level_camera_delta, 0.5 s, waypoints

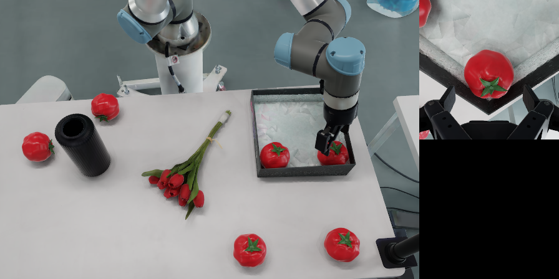R 341 877 464, 18 97 -17, 69 0 72, 88. Camera 973, 1 88 47, 100 -1 0

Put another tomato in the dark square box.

R441496385513552502500
